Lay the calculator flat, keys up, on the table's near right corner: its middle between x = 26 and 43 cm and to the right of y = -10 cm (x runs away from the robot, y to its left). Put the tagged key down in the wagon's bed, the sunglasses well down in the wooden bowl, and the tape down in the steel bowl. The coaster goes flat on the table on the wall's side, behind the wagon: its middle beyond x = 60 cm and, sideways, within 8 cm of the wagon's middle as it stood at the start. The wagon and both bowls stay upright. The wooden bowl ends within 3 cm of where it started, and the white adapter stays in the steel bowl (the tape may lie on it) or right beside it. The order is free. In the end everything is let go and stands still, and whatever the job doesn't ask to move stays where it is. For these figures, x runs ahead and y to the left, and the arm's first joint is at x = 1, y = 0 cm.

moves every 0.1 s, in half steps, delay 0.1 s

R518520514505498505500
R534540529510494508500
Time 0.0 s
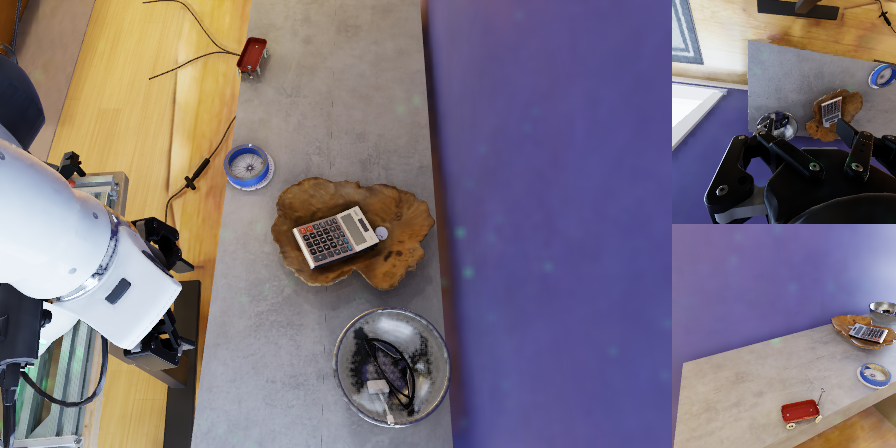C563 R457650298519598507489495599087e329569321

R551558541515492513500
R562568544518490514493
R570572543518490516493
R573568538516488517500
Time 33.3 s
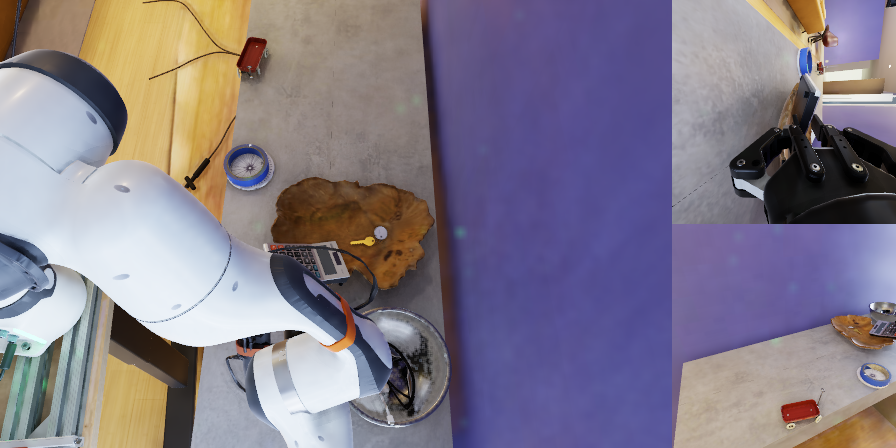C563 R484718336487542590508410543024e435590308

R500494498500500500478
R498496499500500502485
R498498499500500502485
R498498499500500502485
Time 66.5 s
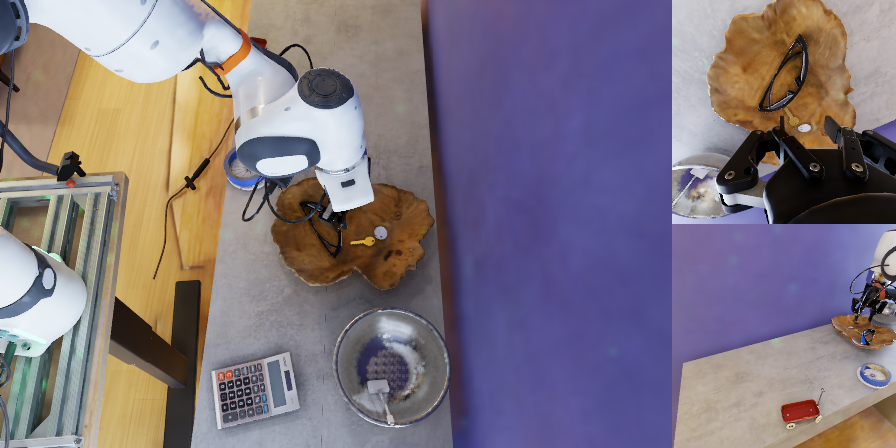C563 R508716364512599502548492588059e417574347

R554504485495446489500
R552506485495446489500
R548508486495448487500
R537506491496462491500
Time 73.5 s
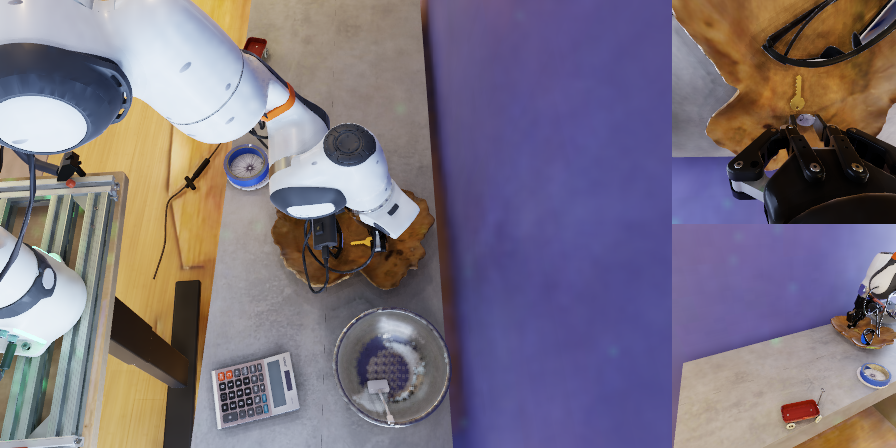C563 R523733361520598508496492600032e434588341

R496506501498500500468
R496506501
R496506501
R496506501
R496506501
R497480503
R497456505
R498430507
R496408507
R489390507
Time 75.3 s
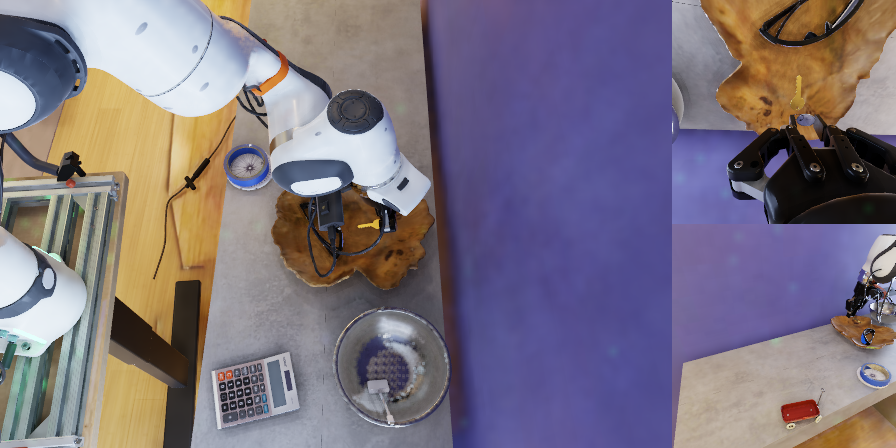C563 R526718363522597508494493600032e427580341

R474474494499504504490
R474474494499504504490
R474474494499504504490
R474474494499504504490
R476474496
R481476498
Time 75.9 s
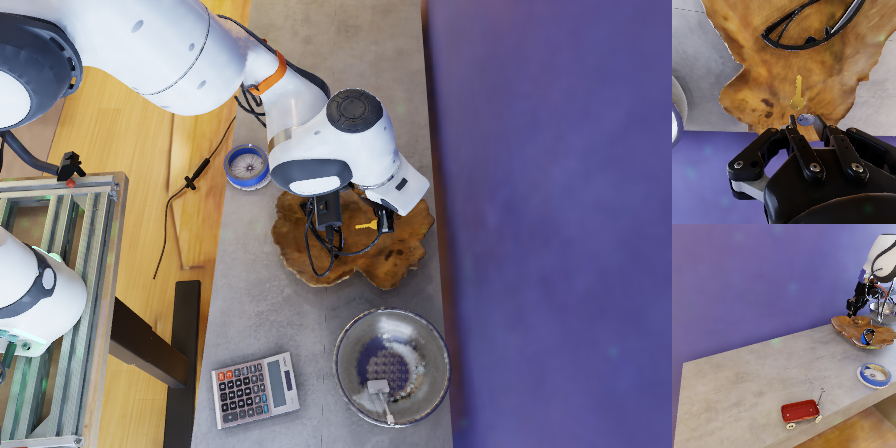C563 R525717363521598508495493600032e426579341

R487484499
R494494499
hold
R502506500
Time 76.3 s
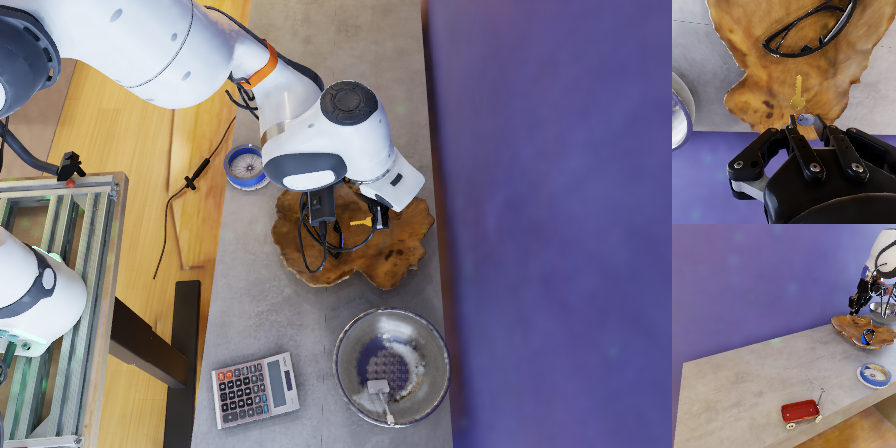C563 R522714362520598508495493600032e423577341

R504504501
R506504501
R506504501
R506504501
R506504501
R506504501
R506504501
R492502527500494500490
R476500555500490500490
R464500579502484500490
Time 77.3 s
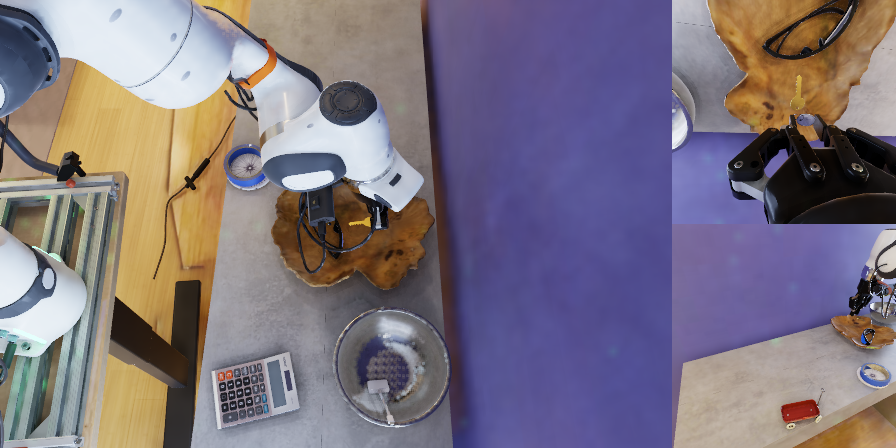C563 R522714363520598508494493600032e423577341

R465500568502488500490
R459496570502486500490
R459492570501486498490
R453488577501484498490
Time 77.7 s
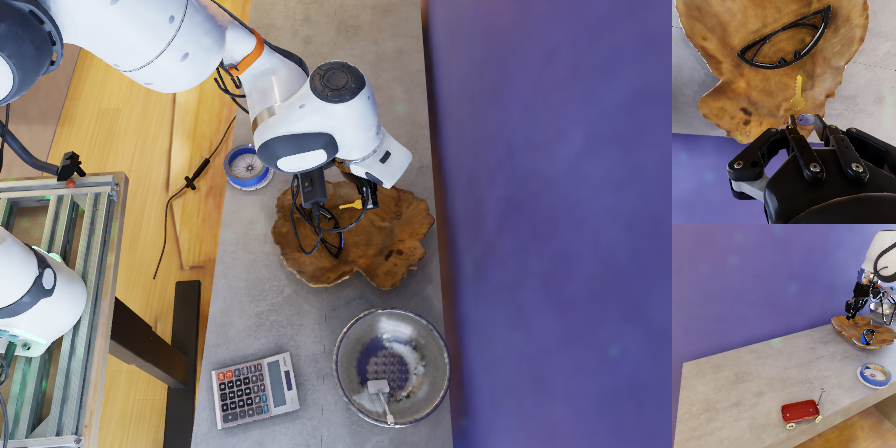C563 R517715374518598509487493599032e422577344

R462486563501488498490
R458484566503486497490
R457484568503486497490
R453486575503484497490
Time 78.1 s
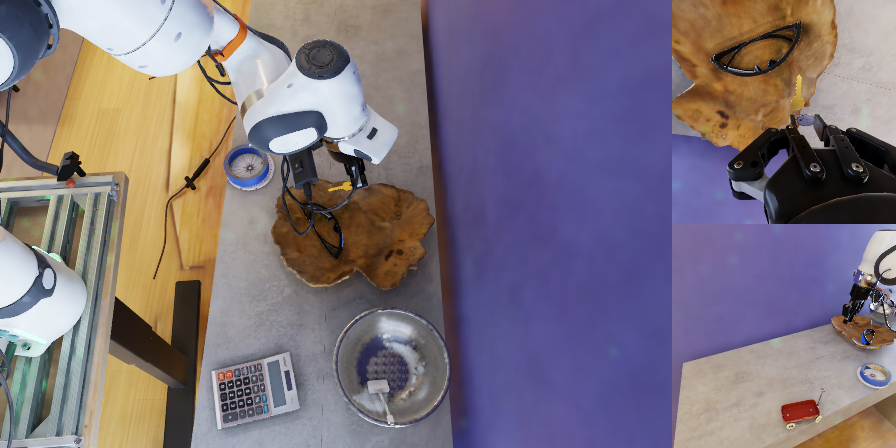C563 R511715384517598510480493598032e420576347

R461486561501488496490
R458486566501486496490
R457486570501486498490
R453486577503484497490
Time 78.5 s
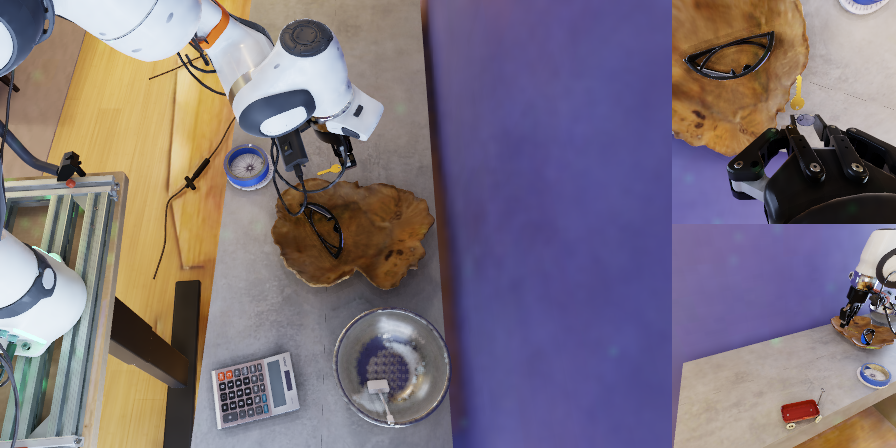C563 R505714396517598511472494596032e417575350

R461488561503488497490
R460488563503486497490
R458488566501486498490
R453486577501484498490
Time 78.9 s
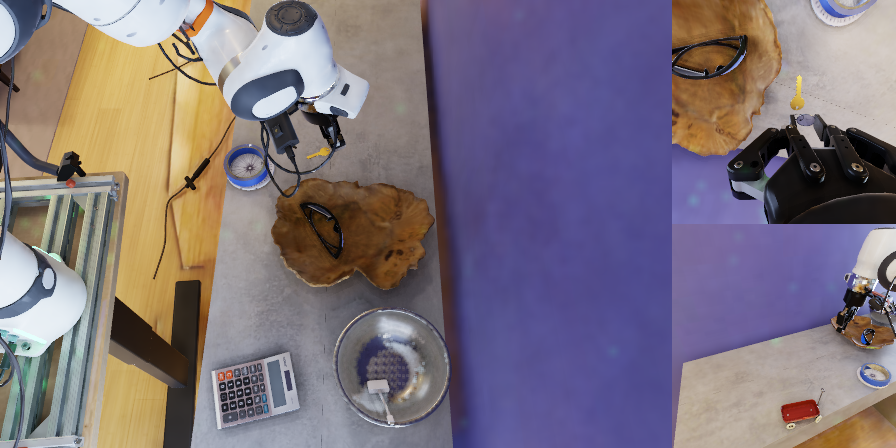C563 R499714406516598513465494593032e415575353

R462486563503486497490
R461486569504486499490
R462486571504486499490
R460486580502484500490
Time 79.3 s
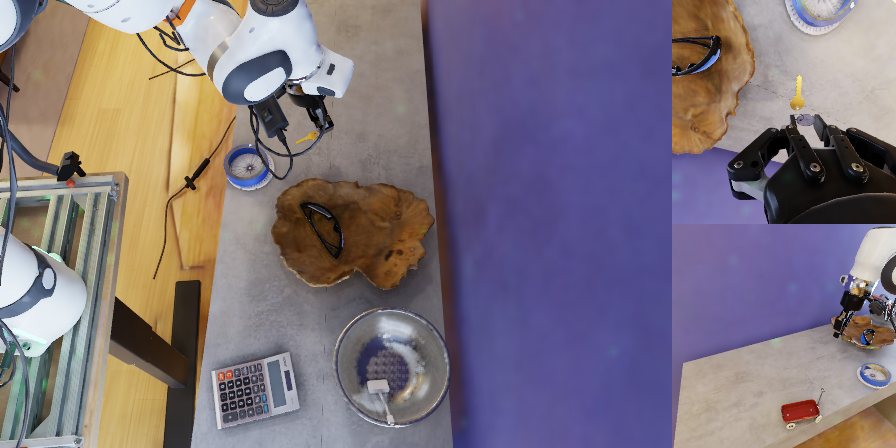C563 R493713415515598514459493591032e413575355

R469486567502486500490
R466488572502486500490
R465490575502486500490
R461492584500484500490
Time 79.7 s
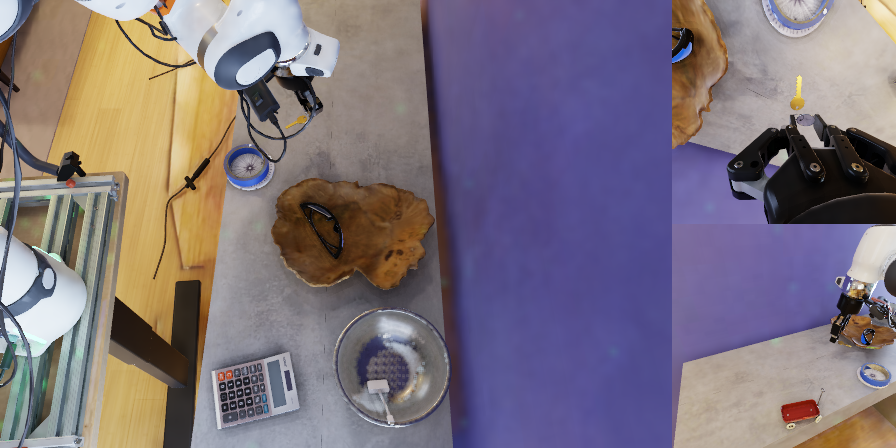C563 R488712424515598516452493587032e411575357

R470494569500488502490
R469496574500486502490
R470500577500486502490
R466504589500482502490
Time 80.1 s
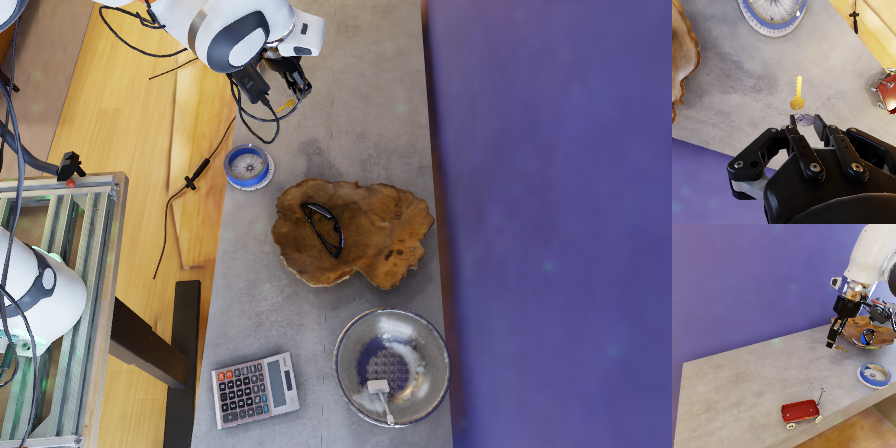C563 R481710434514598517446493584032e409575360

R473506575500486502490
R470508579500486502490
R471510581500486500490
R465510591500484500490
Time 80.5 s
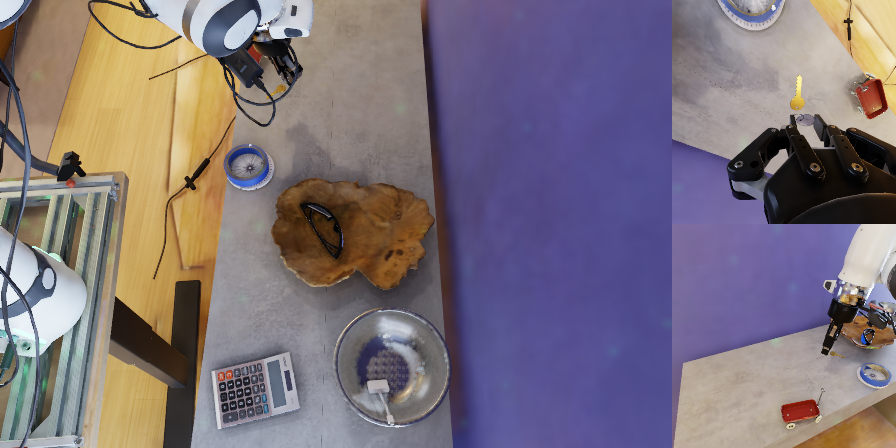C563 R476710444512598518439493579032e409576363

R472510577500488502490
R470512579500486502490
R471514583500486502490
R467516593500482502490
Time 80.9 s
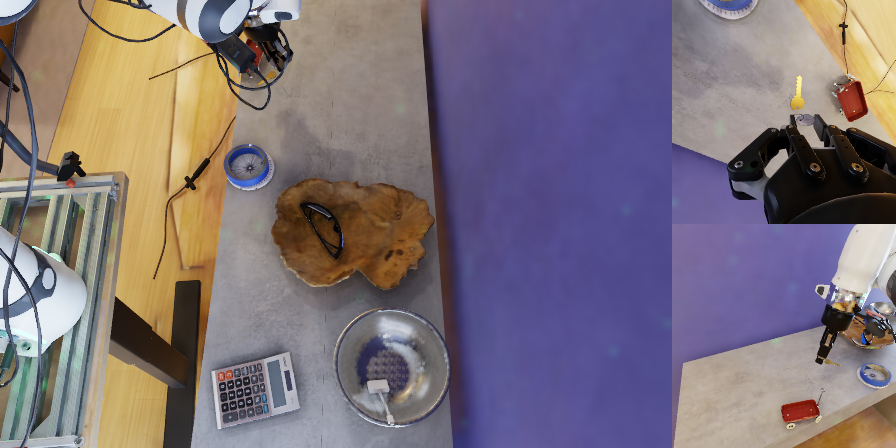C563 R469711455511598519433493574032e408579367

R474514578500486502490
R471518581500486502490
R469520584500484502490
R466522589500484502490
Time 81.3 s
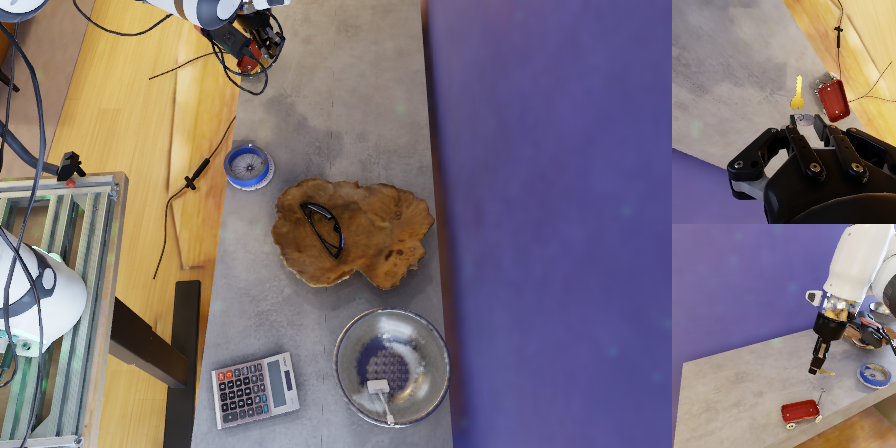C563 R465712464510598520428493569032e408582371

R472520579500486502490
R475518574500488502490
R481516564500488502490
R484514560500490502490
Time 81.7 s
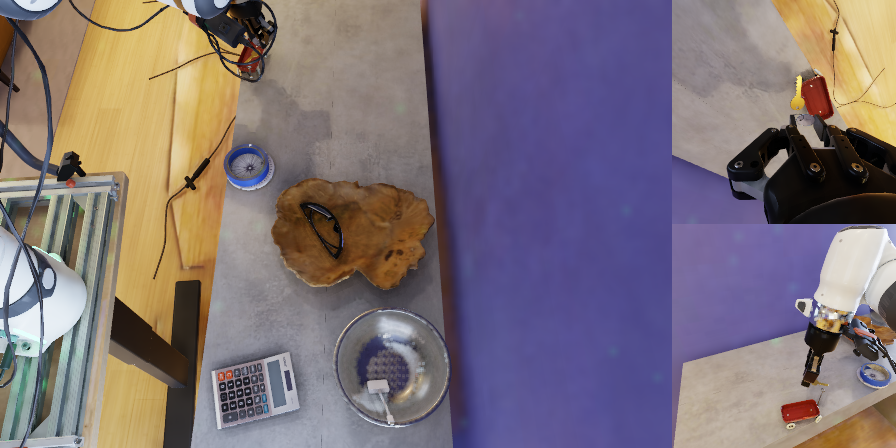C563 R459714473508598520424493565032e408585375

R486514553500490502490
R487512548500490502490
R490512542500492502490
R491510539500492502490
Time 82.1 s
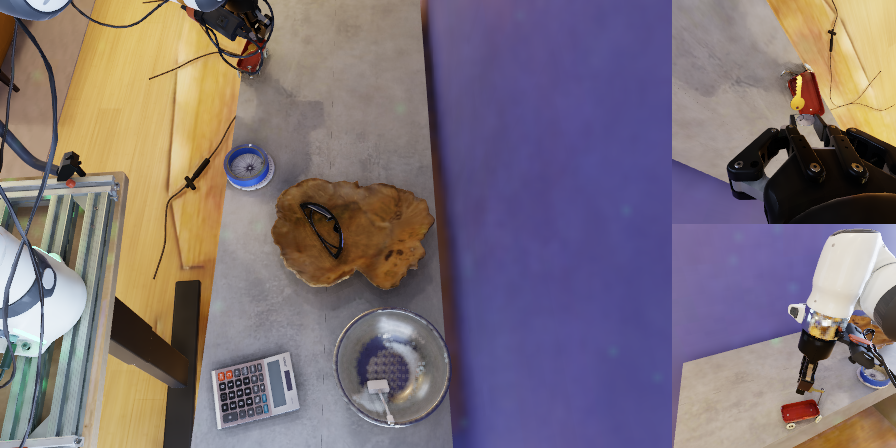C563 R457715479508598520422493562032e408588378

R492510535500492502490
R492510535500492502490
R490510535500492502490
R493508531500494502490
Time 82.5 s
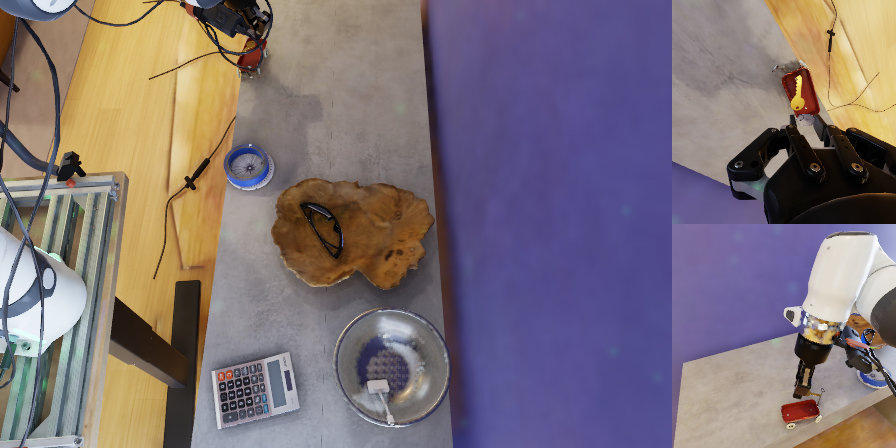C563 R456716482507598520421493561032e408590380

R496506526500494502490
R497506519
R498504517
R499504515
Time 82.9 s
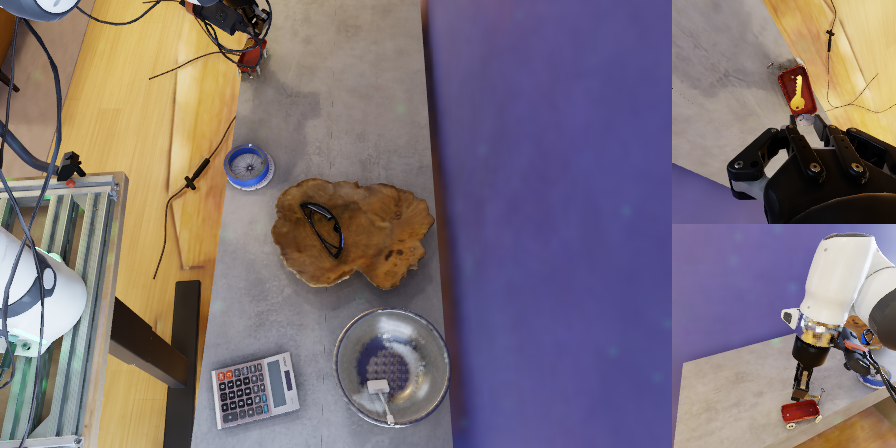C563 R455716483507598520420494560032e408591381

R499504515
R498504515
R498504515
R498504515
R498504515
R498504515
R499504515
R500504510
R501504506
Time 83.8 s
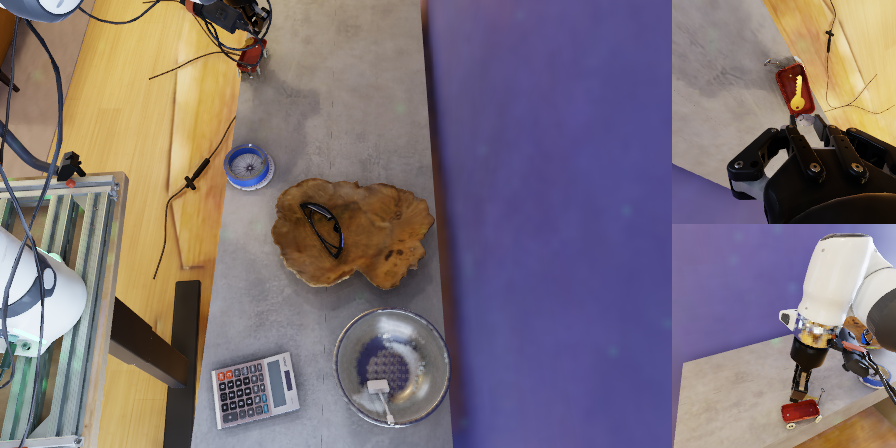C563 R455716485507598520419493559032e408592381

hold
hold
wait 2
R501518504500502502490
R502532508500506502490
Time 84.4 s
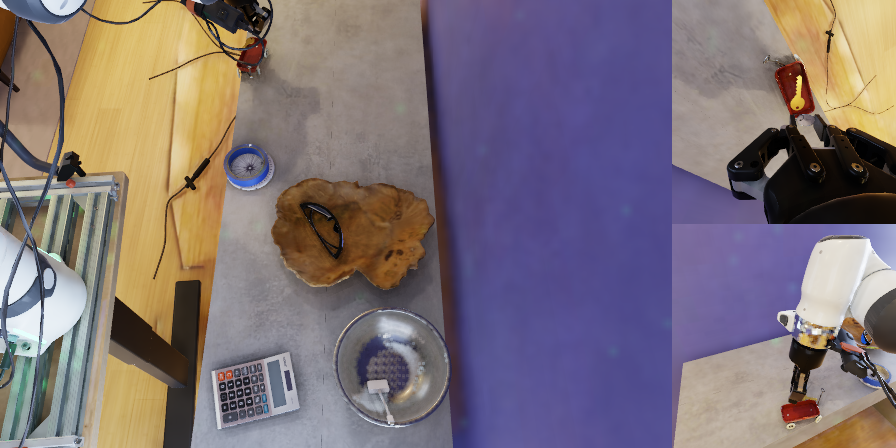C563 R455717485506598520419493558032e409593382

R502536508500506500490
R502538510502508500490
R503534512502508500490
R503528512504508499490
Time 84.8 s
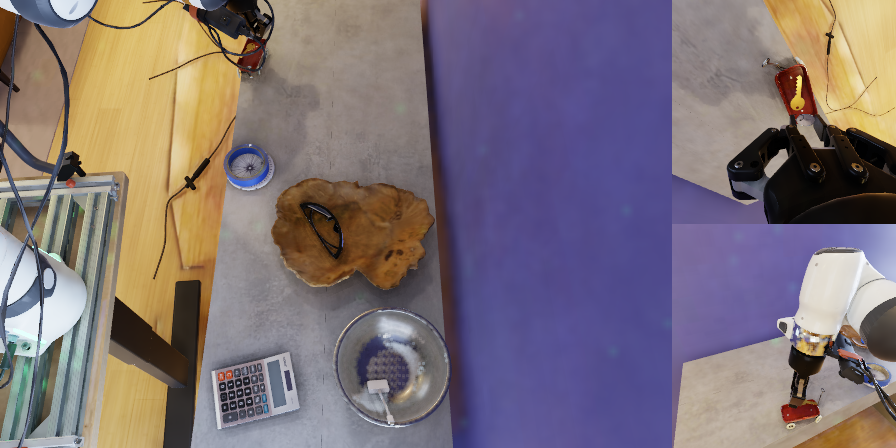C563 R455722485505598519420493559032e410596383

R503522514503508497490
R503518512503506497490
R503518512503506497490
R504518509505506497490
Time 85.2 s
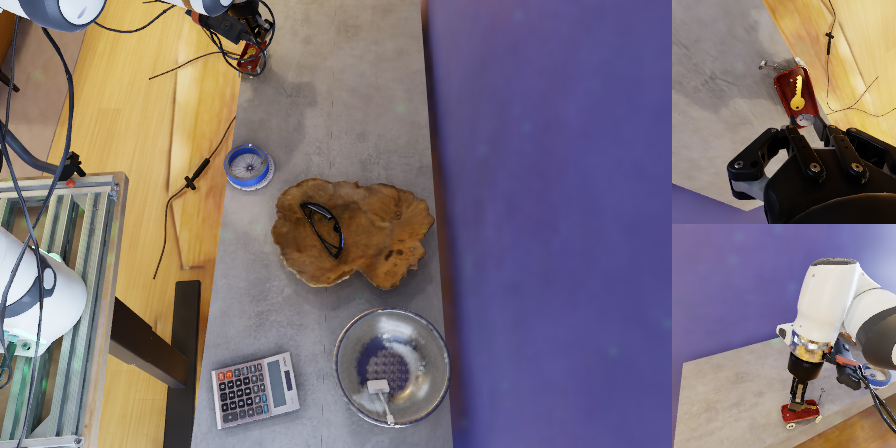C563 R455725485505598519420493559032e410598384

R504520509505506497490
R504514507503506497490
R504508507503506497490
R504502507503506495490
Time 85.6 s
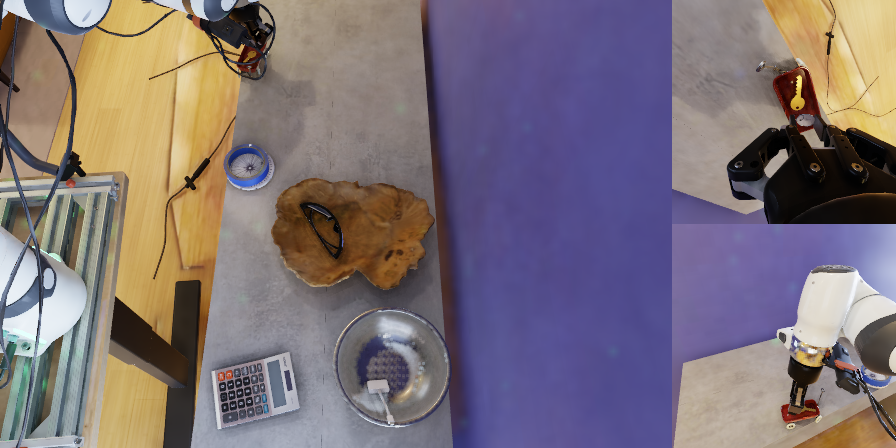C563 R454728486505598519420492560032e411599385

R504500507503506495490
R504500507503506495490
R504500507503506495490
R503500505503504495490
R505500505503504495490
R505500505503504495490
R505500505503504495490
R505500505503504495490
R505500505503504495490
R503502503503504497490
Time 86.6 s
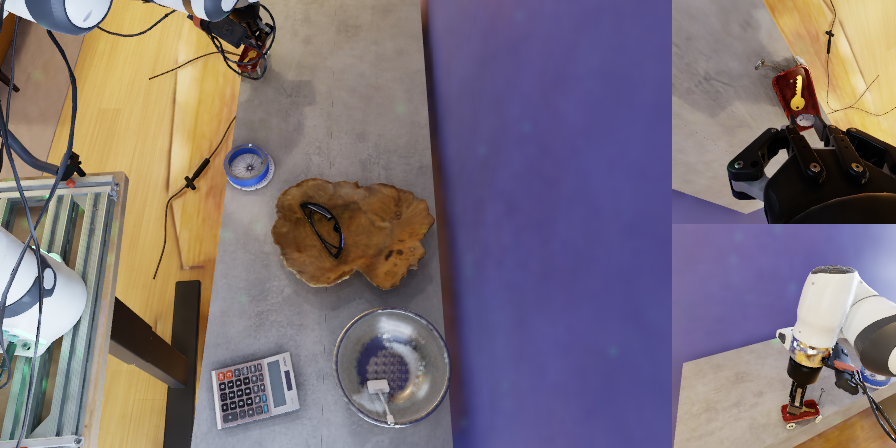C563 R455728486505598520420492560032e411600385

hold
hold
hold
hold
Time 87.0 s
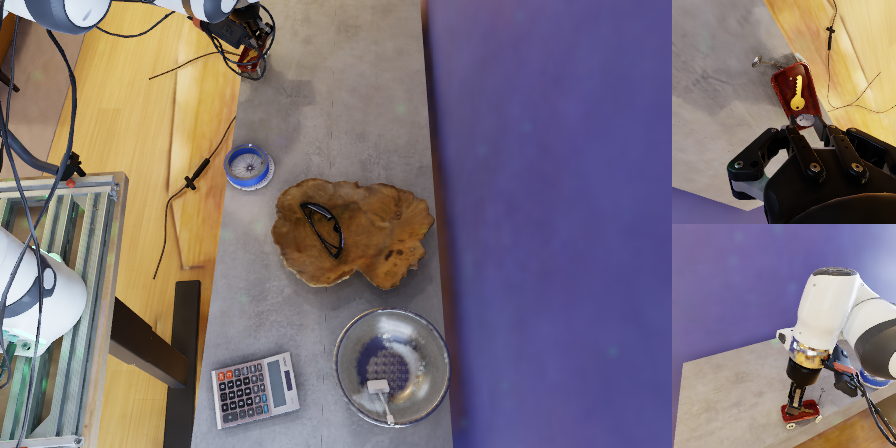C563 R455728487506598521421492561032e410600386

R499498496
R497498497
R497498497
R497498497498500500515
R497498497498500500515
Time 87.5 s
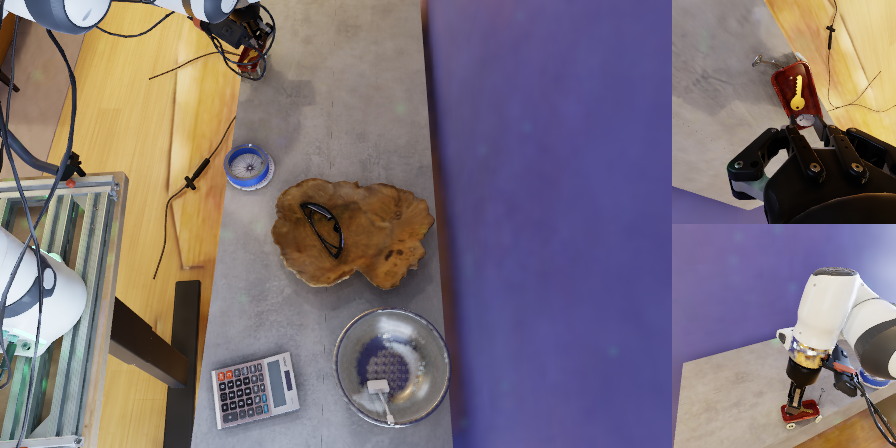C563 R455728487507598521421492561032e410600386

R497498497498500500515
R497498497498500500508
R499498496
R499498496
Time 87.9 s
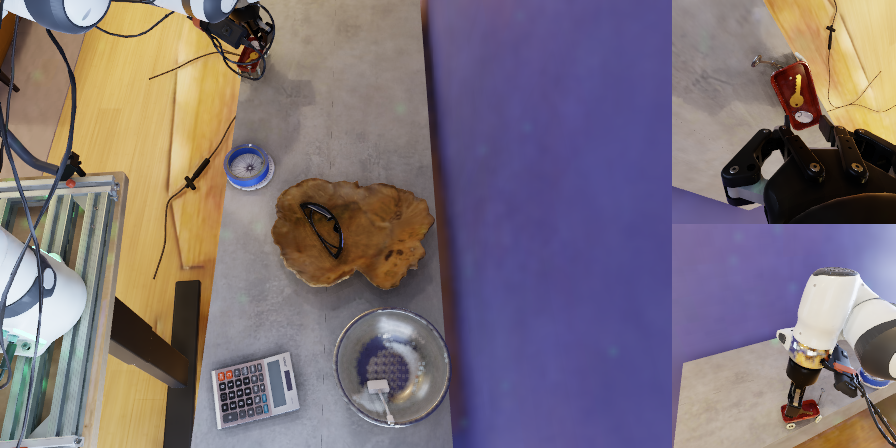C563 R455728487507598521421492561047e410600386

R499498496
R499498496
R499498496
R499498496
R499498496
R499498496
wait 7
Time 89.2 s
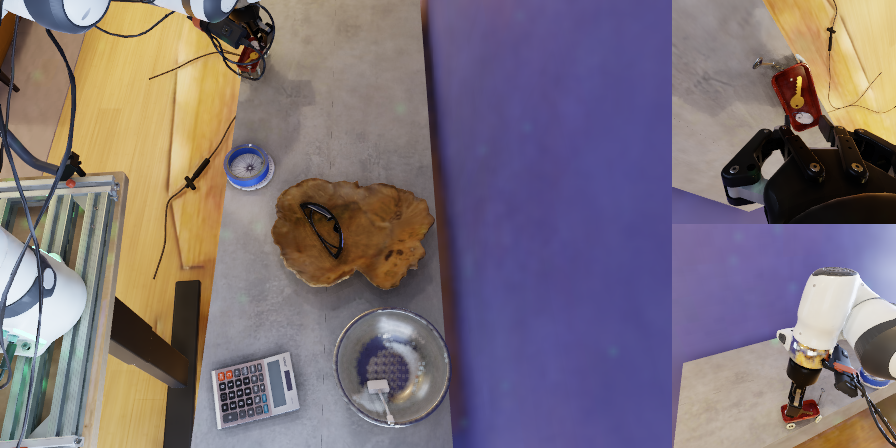C563 R455728487507598520421493561046e410600386

hold
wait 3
R500458498500502500500
R499414496
R501404469498506500500
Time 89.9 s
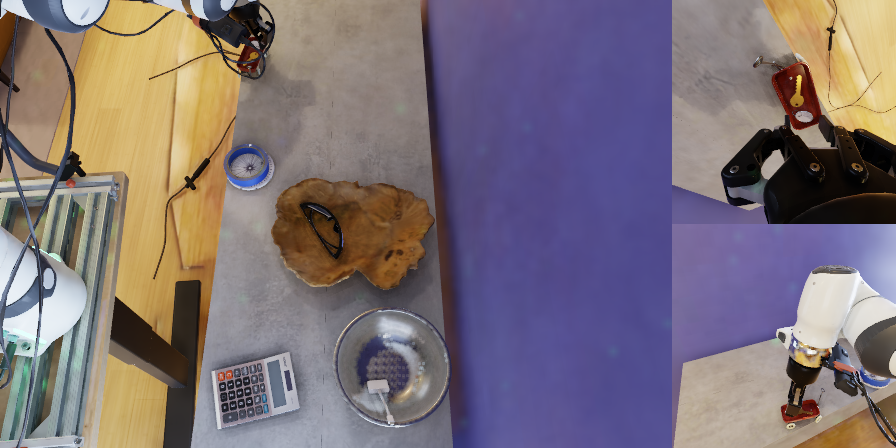C563 R455726487507598520421493561046e410598385

R497412439497508503500
R495438419495510503500
R494470401493510506500
R494490392495510505500
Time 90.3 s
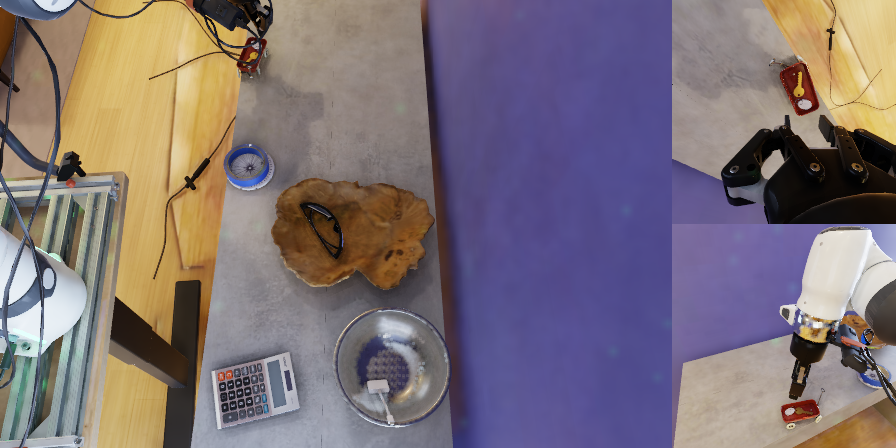C563 R457714482508598518423494564046e407590380

R493500388496510507500
R493500388497510505500
R494496392499510504500
R495494396499510504500
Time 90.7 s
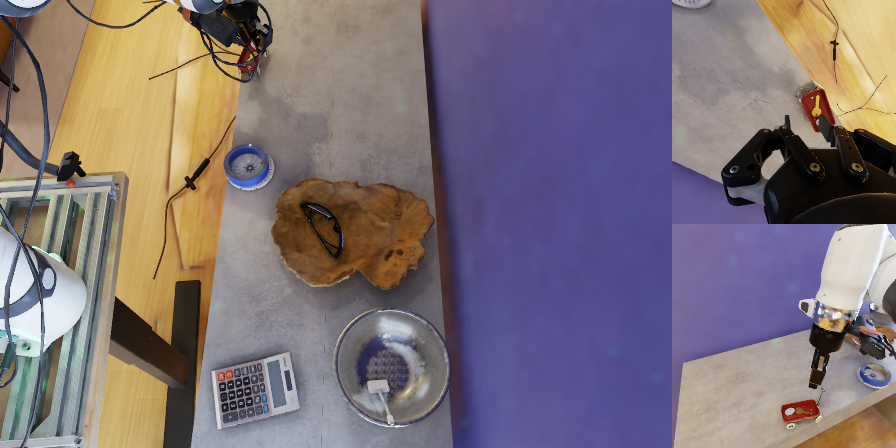C563 R457714466506599513427496568046e407583373

R496492398501508504500
R496492398500508502500
R498492400500508502500
R498492400500506502495
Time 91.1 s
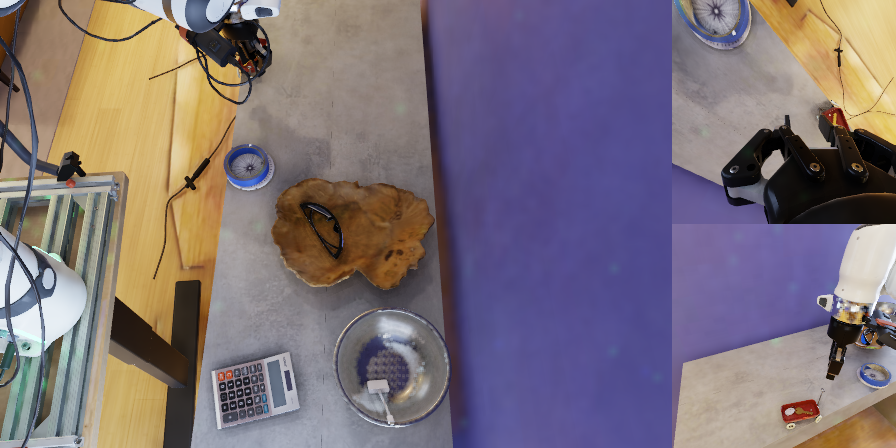C563 R458714449505600509432497573046e405577366

R498492400500506502495
R499492402500506502500
R499492402502506501500
R499492402502506501500
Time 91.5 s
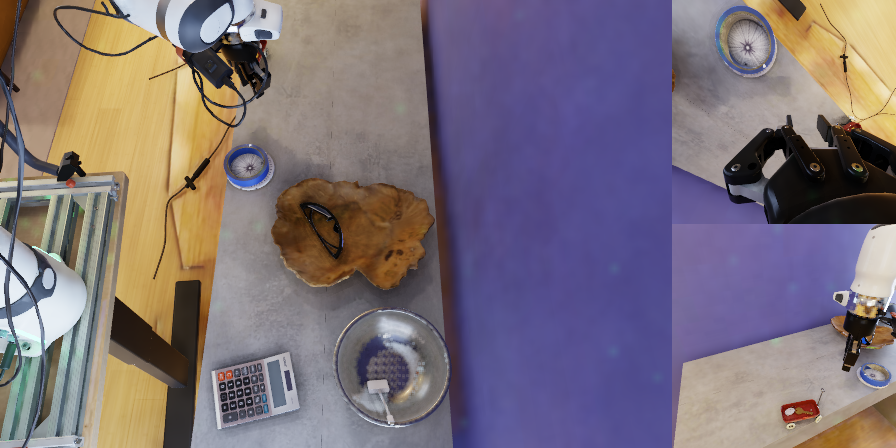C563 R458714436504600506435498576041e404573361

R499492403502504501500
R500492401500504502500
R501492403500504502500
R503492404500506502500
